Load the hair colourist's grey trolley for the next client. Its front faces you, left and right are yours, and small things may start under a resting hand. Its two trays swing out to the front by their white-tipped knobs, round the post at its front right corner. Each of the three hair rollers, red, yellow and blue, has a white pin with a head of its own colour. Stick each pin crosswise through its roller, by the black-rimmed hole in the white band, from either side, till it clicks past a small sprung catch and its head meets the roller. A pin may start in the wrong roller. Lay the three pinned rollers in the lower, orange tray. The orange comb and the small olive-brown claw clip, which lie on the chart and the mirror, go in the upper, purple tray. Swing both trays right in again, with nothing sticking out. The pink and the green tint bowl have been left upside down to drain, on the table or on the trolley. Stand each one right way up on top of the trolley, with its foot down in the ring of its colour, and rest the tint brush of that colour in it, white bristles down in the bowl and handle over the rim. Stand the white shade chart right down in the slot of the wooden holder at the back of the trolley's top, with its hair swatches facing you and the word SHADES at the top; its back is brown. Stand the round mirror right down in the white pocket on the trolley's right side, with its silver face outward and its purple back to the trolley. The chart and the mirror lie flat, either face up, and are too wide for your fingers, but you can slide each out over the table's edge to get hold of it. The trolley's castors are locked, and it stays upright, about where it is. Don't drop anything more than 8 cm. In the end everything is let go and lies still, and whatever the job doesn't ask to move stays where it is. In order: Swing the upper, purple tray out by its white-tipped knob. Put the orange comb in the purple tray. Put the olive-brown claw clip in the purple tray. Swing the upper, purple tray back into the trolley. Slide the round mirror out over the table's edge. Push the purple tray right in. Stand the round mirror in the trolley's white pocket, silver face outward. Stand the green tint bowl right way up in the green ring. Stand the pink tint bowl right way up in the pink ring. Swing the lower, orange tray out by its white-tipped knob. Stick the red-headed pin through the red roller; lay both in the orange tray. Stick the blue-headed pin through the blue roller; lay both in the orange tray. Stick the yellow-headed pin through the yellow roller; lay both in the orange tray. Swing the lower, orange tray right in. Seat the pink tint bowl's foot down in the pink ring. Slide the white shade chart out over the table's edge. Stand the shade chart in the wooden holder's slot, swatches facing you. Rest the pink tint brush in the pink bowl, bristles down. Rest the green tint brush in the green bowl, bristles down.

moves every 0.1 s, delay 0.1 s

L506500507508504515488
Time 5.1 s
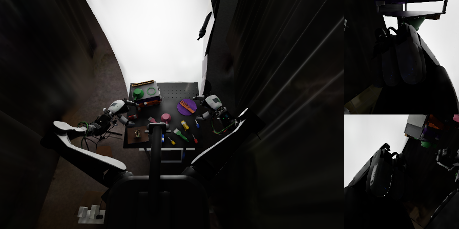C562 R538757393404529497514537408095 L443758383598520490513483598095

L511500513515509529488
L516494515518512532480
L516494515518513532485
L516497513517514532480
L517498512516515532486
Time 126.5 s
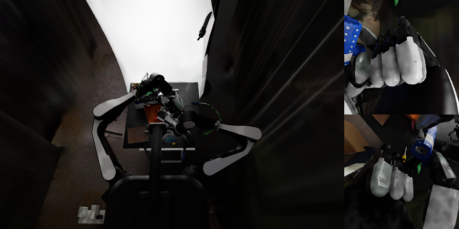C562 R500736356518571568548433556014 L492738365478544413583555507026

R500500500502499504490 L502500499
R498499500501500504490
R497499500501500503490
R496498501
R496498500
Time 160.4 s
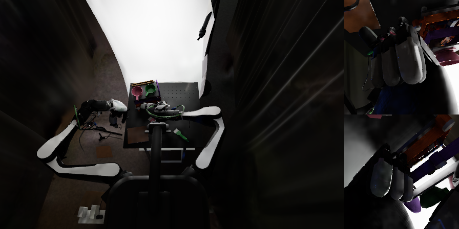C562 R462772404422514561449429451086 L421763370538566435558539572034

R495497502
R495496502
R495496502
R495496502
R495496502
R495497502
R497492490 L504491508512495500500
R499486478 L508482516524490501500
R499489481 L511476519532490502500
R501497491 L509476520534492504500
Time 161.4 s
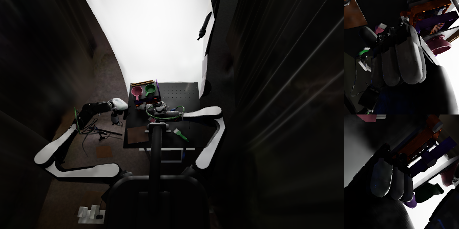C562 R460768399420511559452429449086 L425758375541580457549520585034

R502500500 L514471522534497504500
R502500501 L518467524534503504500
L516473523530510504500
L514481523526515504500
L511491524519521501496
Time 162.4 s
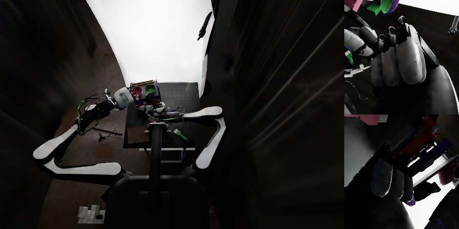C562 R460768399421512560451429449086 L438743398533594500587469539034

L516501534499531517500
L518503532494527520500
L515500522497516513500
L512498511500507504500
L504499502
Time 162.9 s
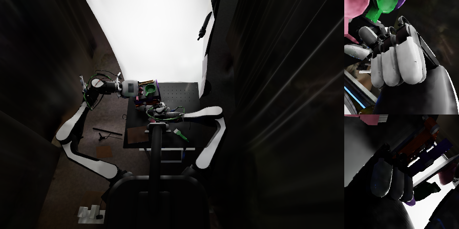C562 R460768399421512560451429449086 L444744409510599487599491506034

hold
L498500502
L498500501
L498500501
hold
L501508500
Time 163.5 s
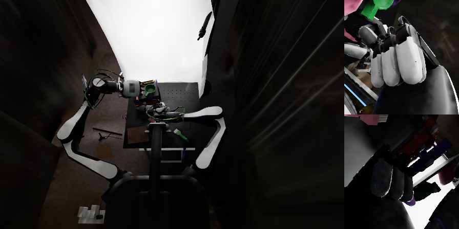C562 R460768399421512560451429449086 L444744409510599486599491506034

L503514499
L503516498
L503513498499499501500
L503510499
L504509499
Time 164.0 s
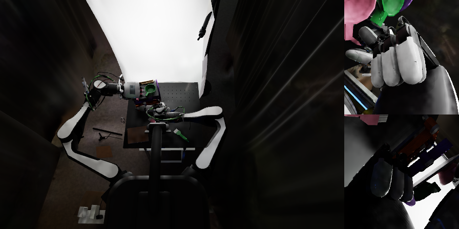C562 R460768399421512560451429449086 L443750409509599487599492508034

L504508498
L504508498
L504508498
L504506498
L504503498499500500467
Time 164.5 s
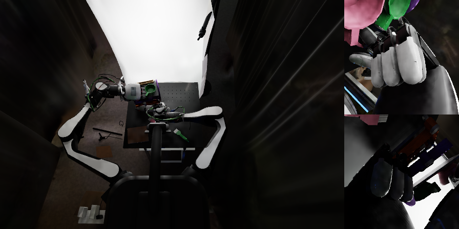C562 R460768399421512560451429449087 L444753409509599486599492508034

L504501499500501500467
L503500499500501500481
L503500499500501500495
L502500499500500500495
L502500499500500500495
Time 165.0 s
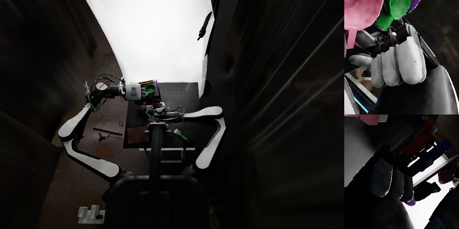C562 R460768399421512560451429449087 L444753409509599487599492508009

L502500499
hold
hold
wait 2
R525500500 L500500500500500500516
R550500499 L500500500500500500516
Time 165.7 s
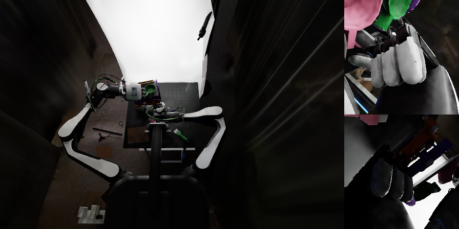C562 R461767399420511559453429448087 L445753409509599487599492508009

R570500502 L494482501500500500511
R578501504500504499500 L487464503499500501506
R579499505500504499500 L494482489501504503514
R577499503 L501512474503506506513
R550498503 L504537457500508511519
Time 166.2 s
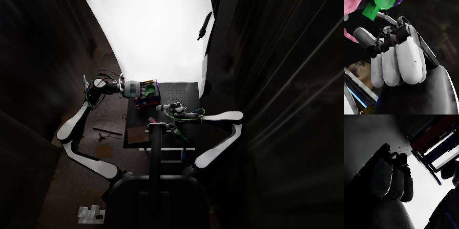C562 R492768399420511559452429449087 L445748405504599487600496504019

R526498504 L509540452500509510516
R505499501 L511540452500509510521
R496499498 L510539453499508510517
R497500498 L510539454500509510521
R498500499 L511539454500509510517
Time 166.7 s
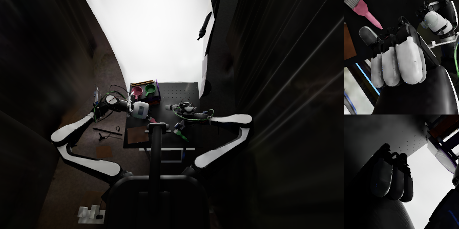C562 R499768400422512562449429450087 L452768383485598487598513487039

L511540453500509510522
L512540453500509510518
L507524470500505506513
L506508488500503502508
L502500500500500500506
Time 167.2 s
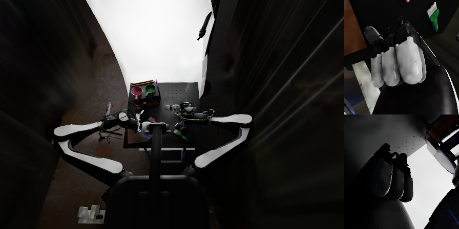C562 R499768400422512561450429450087 L457782364471595489593525474056

L498500504501499500505
L497500503
L497500503
L498500503
L498500502
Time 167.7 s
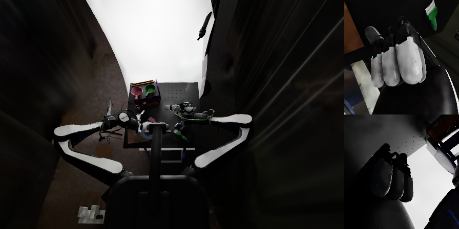C562 R499768400422512561450429450087 L456782365471595490593526475057

hold
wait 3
L500504500
L500509500
L500513500
L501515498
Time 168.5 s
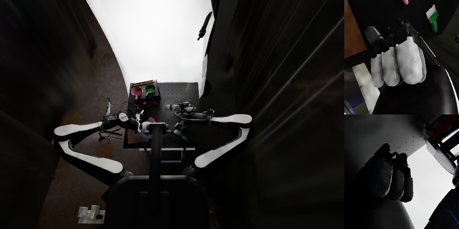C562 R499768400422512561450429450087 L455784367471595491594526476057

L500511498
L498505498
L492503498
L485502498
L479502498
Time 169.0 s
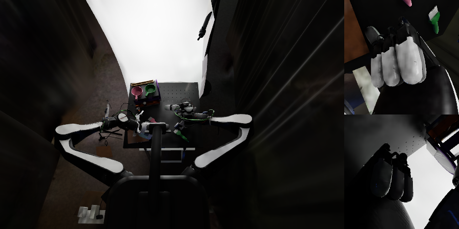C562 R499768400422512561450429450087 L455786367474596491594524476057

L475502499
L474504500
L473505500
L479504500499499503500
L479504500499499504500
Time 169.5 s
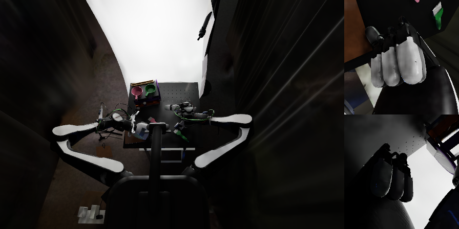C562 R499768400422512561450429450087 L448785366475596490594522475058

L479504501500500503500
L478503501500500503500
L481504501500499504500
L483504501501499504500
L484503501501499503500
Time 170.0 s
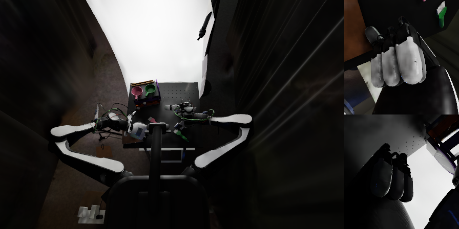C562 R499768400422512561450429450087 L444785365475596490594521474058

L482503501500499503500
L481504501500499504500
L483504501500499504500
L486504501501500503500
L488504501501500503500
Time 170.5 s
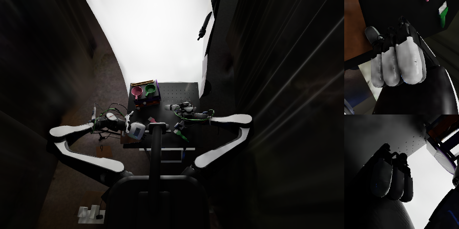C562 R499768400422512561450429450087 L441785365476596490594521475058

L489504501500499504500
L490504501500499504500
L500500500500500500500
hold
hold
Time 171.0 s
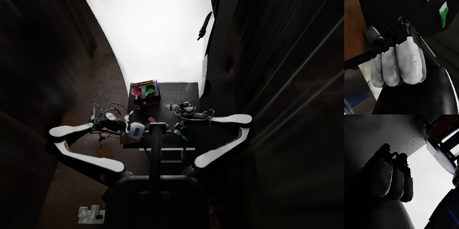C562 R499768400422512561450429450087 L441785365475596489595521475058

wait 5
R494488494514492497496 L502484498497495500500
R488477488528484494500 L505468497493491500500
R485472481534478493491 L491471496487481500500
R488474480534478493492 L479481491481473499500
R490474483534477494488 L469491489476469501496
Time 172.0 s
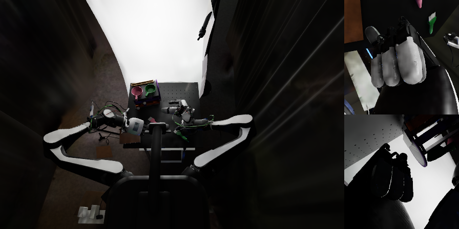C562 R492757394409493541465459416082 L437777362480591463598520496058

R490474484534475494491 L467492492475467501500
R490475485534473494488 L470495495475467501500
R491476486533473495491 L472497495475468502500
R491477488533473494489 L476499495474469502495
R491478489532473494492 L478500496474469502495
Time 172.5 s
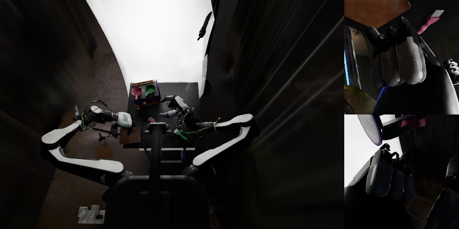C562 R485744386401486490508512401066 L421774357513562423586532541057

R491478489531473493489 L482502498474469502494
R491478490531474493492 L484503498473470503500
R490478491531474492489 L486505499473470503495
R489478491531474491491 L487507499474470504500
R488478491532475490489 L489509500474469504494
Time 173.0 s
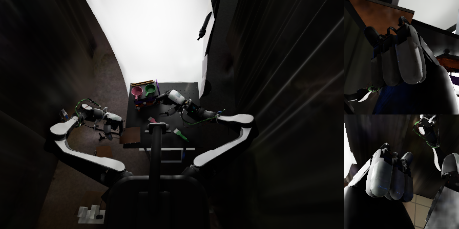C562 R481733379417512445552553433052 L412775355558524422553561559051

R488478490532475489492 L490510500474469504495
R487477490532477486494 L493511501474470504494
R486476490534478485500 L494512502474470504500
R486476490535481484500 L497514503475469504500
R485476490535483483500 L498516503475468504500
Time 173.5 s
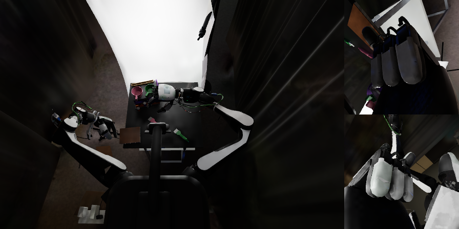C562 R476723373450560438581558491044 L408779356593501462516589543044

R486476490535485482500 L501517503475467502500
R485476489536487482500 L504518503476467501500
R489484493524492490500 L507520504476467500500
R494493496510496497500 L509521505477467498500
L507514501486481498500
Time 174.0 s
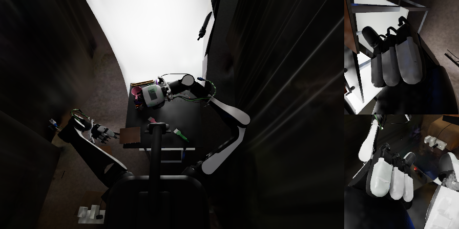C562 R470713368474590465589537527044 L408787360597500524498600505044

R501501501 L505506497495495498500
L504500499
L503499502
L504499502
L504499502
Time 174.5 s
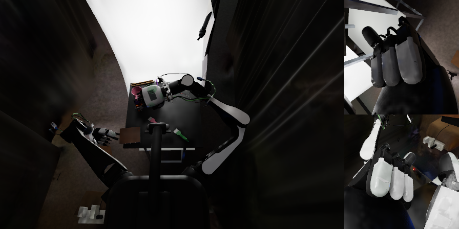C562 R470714369474590465589536527044 L409789359596500528500600500044

L503499501
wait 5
L507503502
L512506503
L514506503
L510505500
L509503499
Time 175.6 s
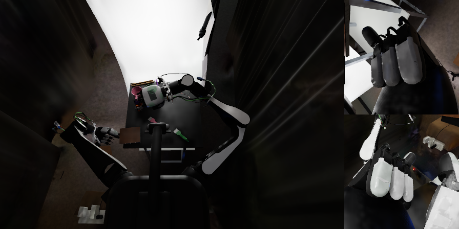C562 R470714369474590465589536527044 L413790361596500529500600500044

L508502500
L509501501
L508501501
L507501501
L507501502
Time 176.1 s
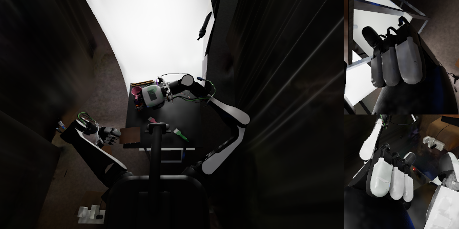C562 R470714369474590465589536527044 L417791361596500529501600500044

L505500501
L502500500501501500460
L499500500500501500460
L499500500500501500473
L500500500500501500492
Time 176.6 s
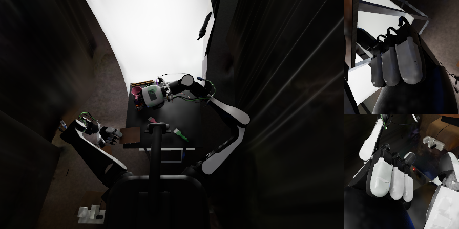C562 R470714369474590465589536527044 L418791362596499528501600500004

L499500500
hold
hold
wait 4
R496509496487490499500 L504480500502502498500
R492517492473481498500 L508459500505504497500
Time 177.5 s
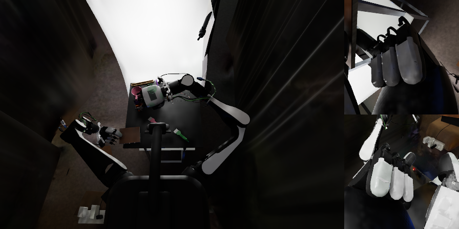C562 R471714368476588458588538528044 L418790361596500526500600500004

R486522491467477498500 L520449502513513490500
R481521488467475498500 L529450503521520484500
R484513489480483499500 L536455505523522481500
R487505492493492500500 L541457502522523479500
R494499494499497501500 L542457501523524479500
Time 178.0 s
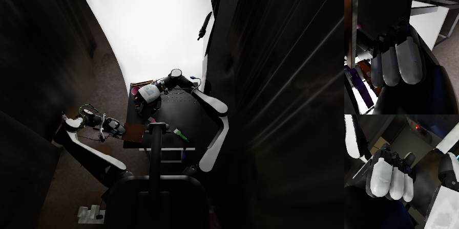C562 R467724365497564423582546535044 L432768362596474488528592528004

R497497498 L542458501523524479500
L543458501523525479500
L544458500523525479500
L544457500522526479500
L544457499522526479500
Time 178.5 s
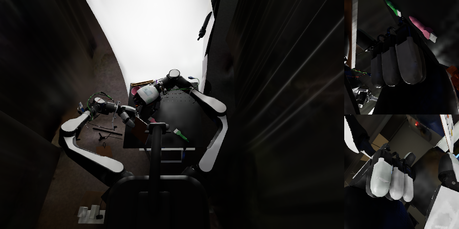C562 R467723364497564423581547535044 L451749363568463437569560539004

L529473499513516487500
L513489500504506495500
hold
hold
hold
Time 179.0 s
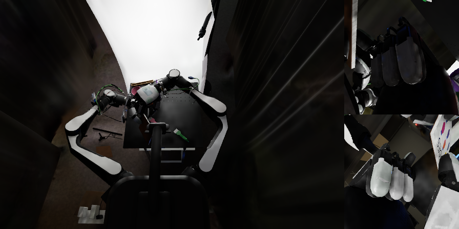C562 R467723364497564423581547535044 L458742363553465423581547534004

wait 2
R501509497500501501500
R502515494501502501500
R504517493500502500500
R503515494
R500511495
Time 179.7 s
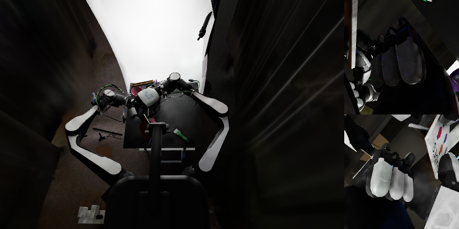C562 R467727362494565424581548535044 L459742363553464423581547534004

R499508496
R499507496
R499507496
R499507496
R499507496
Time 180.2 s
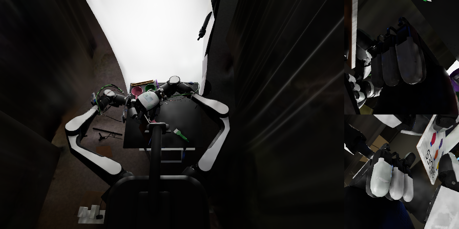C562 R466731360494565424581548535044 L459742363553464423581547534004

R499504497500501500460
R500502499500501500460
R501501500500500500475
R501501501500500500493
hold
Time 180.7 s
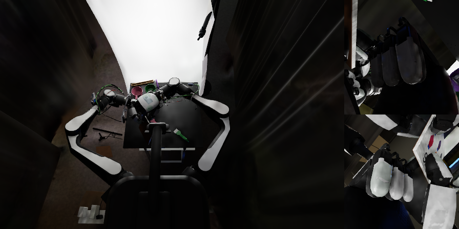C562 R466732359494565424581548535006 L459741363553464423581547534004

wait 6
L500500500500500500540
L500500500500500500540
L485505513501500500529
L470510526502500500517
L456514519512501500511
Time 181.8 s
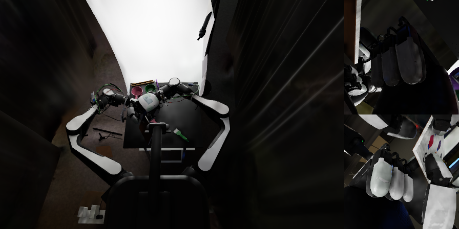C562 R466732359494565424581547535006 L453742367552464422583545534030

L449514503523503499507
R499486519503516501498 L445511490530505498505
R498472539507532502498 L442509488533505498505
R502466554507542503498 L444508488534506500500
R506468559506545503498 L447508490534506501500
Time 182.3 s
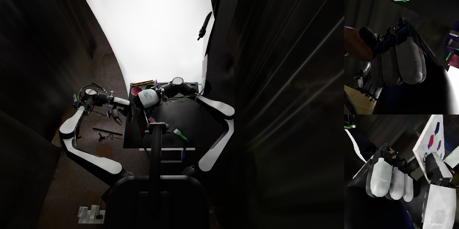C562 R463725370470569434587548510006 L428750366543511410587521544033

R507478561503545501498 L453508492534508502500
R506483560502544501498 L457509493533509503500
R504488562500543500498 L464509496533512504500
R502491563499542499498 L468510498532513505500
R499501560499539498498 L475511503531515505500
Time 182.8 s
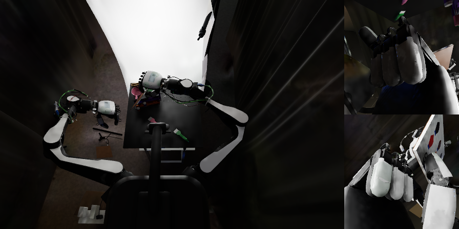C562 R464717400433569473571548448006 L410757365523568430595501531034

R496509556499536496498 L480512504529517506500
R493521547498533496498 L489513509529519505500
R491529541496531497498 L495514511527521503500
R492532541499529494498 L498508505514512502500
R491531541498528494498 L500504498502503501500
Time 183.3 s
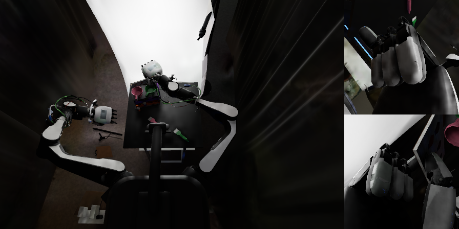C562 R465728426434574511532541415006 L403763370499594466600502502034

R489518523499516497498 L501501498
R486505505500504499498
R489498497
R495497498
R499497500
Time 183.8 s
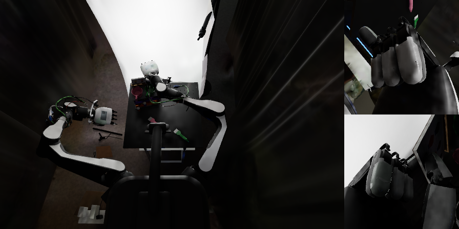C562 R462733432438576519521539410006 L404763370500594466600501502034

R500497501
R500498501
hold
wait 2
R500504501
R500509501500498499499
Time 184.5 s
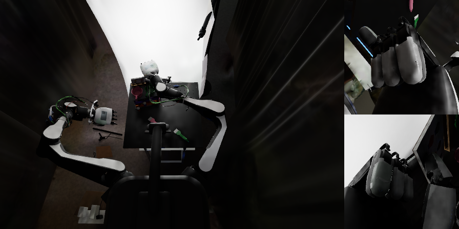C562 R462732432438576519521540411006 L404763370500594466600501502034

R502510502495498497499
R503508504490499497499
R500505507486500499499
R499502510486501499499
R497501511485501500499
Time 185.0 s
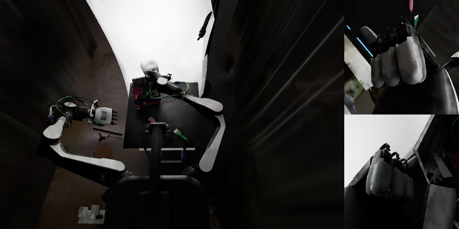C562 R462734435443582507525526407006 L404763370500594466600501502034

R496501511485501500499
R496501507490501501499
R494502505493502499499
R493503505494501496499
R493504505494501496499
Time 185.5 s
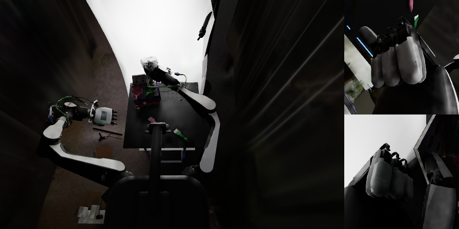C562 R462735439446584494525510404006 L404763370500594466600501502034

R492504504494501497499
R491504504493500497499
R491504505493500496499
R491502502496501498499
R492501499
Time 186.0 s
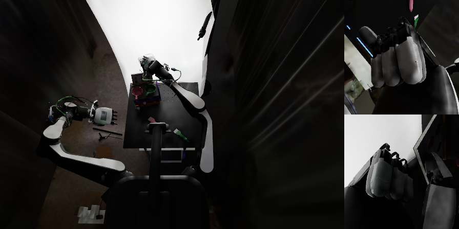C562 R460735442452587487524499403005 L404763370500594466600501502034

R496502499
R498502500
R498501500
R498501500
R498501500
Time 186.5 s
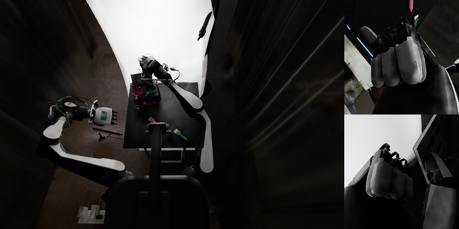C562 R460735442452587487524499403005 L404763370500594466600501502034

hold
hold
hold
hold
hold
R500500500500500500529 L521506503502492502500
